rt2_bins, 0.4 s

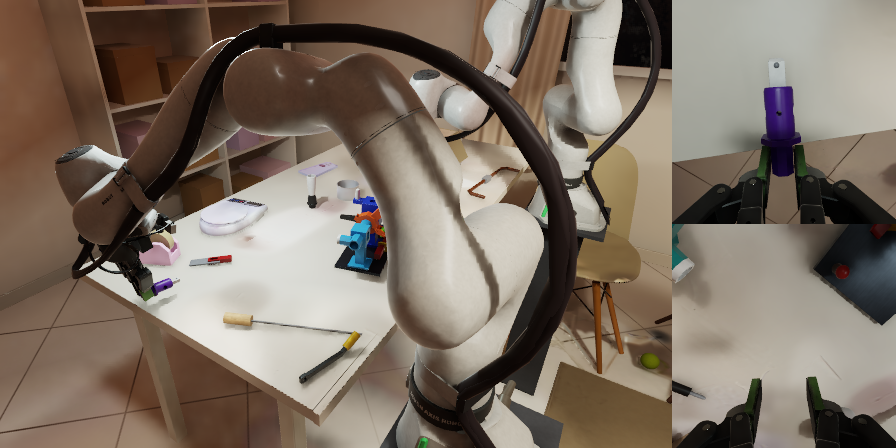R 395 -188 115, 15 -7 -99, 61 79 3, 38. L 685 533 53, -2 -16 -99, -99 14 -1, 18. Camera -104 936 642, 49 -73 -48, -83 -55 -1

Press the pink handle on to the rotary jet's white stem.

0 102 150 116 124 124 141 144 128 128 128 128 128 128 255
